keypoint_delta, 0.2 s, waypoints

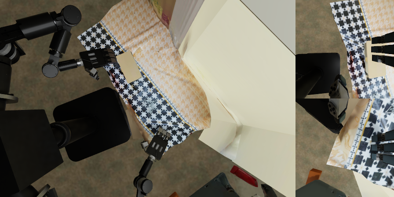R 25 1153 -255, -23 91 -34, -90 -33 -27, 114, tips -112 -42 144, -159 -170 126, -135 -193 127, -108 -212 122. L -301 1039 225, -31 92 -22, 43 34 83, 114, tips -113 42 144, -161 173 125, -135 195 125, -108 213 118. Camera 1200, 0 100 4, 100 0 0

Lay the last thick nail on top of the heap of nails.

R518500483499501499501499497t499500500i500500501m500500501r500500500 L501499498500501500500500500t501501500i500501501m500500500r500500499
